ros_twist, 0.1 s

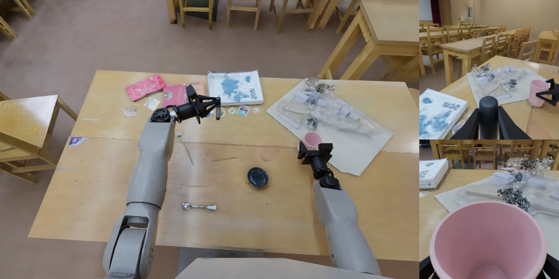R 561 -381 74, 98 0 -22, 0 -100 -1, 75. L 646 38 267, 38 -93 0, -92 -38 6, 18. Base. Head 0 63. Camera 162 58 902, 45 1 -89, 0 -100 -1

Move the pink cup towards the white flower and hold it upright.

right_twist: {linear: {x: 0.019, y: 0.154, z: 0.042}, angular: {x: 0.02, y: 0.02, z: 0.44}}
right_gripper: {position: 0.054}
left_twist: {linear: {x: 0.000, y: 0.000, z: 0.000}, angular: {x: 0.00, y: 0.00, z: 0.00}}
left_gripper: {position: 0.000}
cmd_vel: {linear: {x: 0.000, y: 0.000}, angular: {z: 0.00}}
head: {pan: 0.00, tilt: 0.00}
